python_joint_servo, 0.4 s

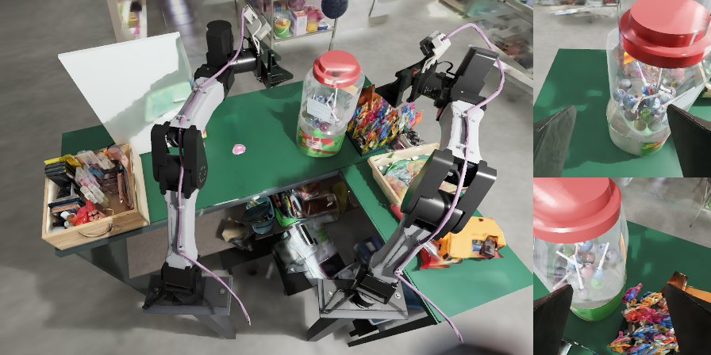R joints -26 103 95 -12 -67 -22, 484 -296 318, 73 67 -14, 68 -73 5, 87. L joints -10 124 117 2 59 4, 546 -11 319, 36 -93 -5, -93 -36 2, 86. Camera -169 15 834, 55 2 -84, 2 -100 -1
right.servo_j([-0.449, 1.806, 1.655, -0.212, -1.164, -0.387])
right.gripper.move(0.087)
left.servo_j([-0.168, 2.170, 2.044, 0.026, 1.028, 0.067])
left.gripper.move(0.086)

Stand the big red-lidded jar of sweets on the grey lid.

right.servo_j([-0.449, 1.806, 1.659, -0.212, -1.164, -0.387])
left.servo_j([-0.168, 2.182, 2.042, 0.031, 1.035, 0.059])
left.gripper.move(0.087)
